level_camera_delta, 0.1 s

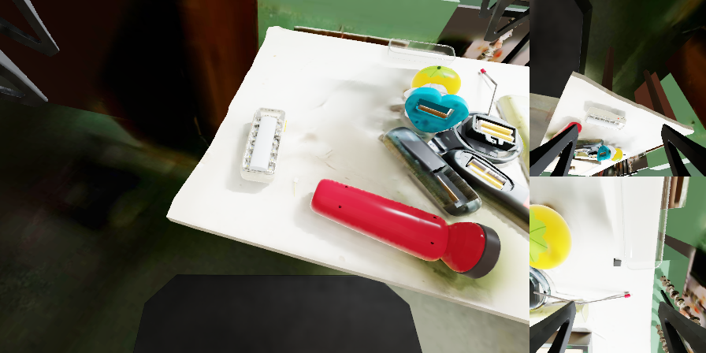R 404 223 454, 0 100 0, 33 0 94, 81. L -234 150 219, 30 95 9, -29 0 96, 84. Base. Camera 326, 0 86 51, 100 0 0

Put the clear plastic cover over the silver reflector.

R500500500500500500502 L500500500500500500501 B509504510
